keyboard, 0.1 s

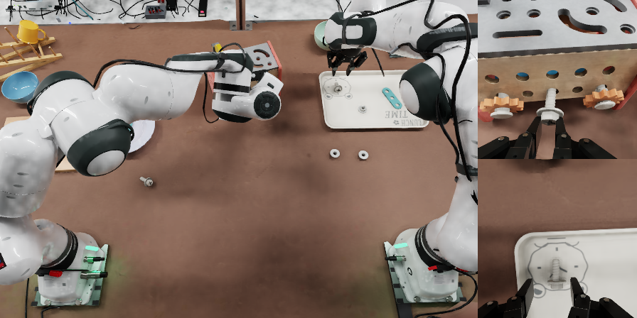R 356 963 827, 0 100 0, 100 0 0, 48. L 24 956 700, -9 78 62, 98 -3 18, 20. Camera 1049, -2 90 44, 100 2 0

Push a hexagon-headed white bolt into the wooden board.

L> w3 k1 q1 x20
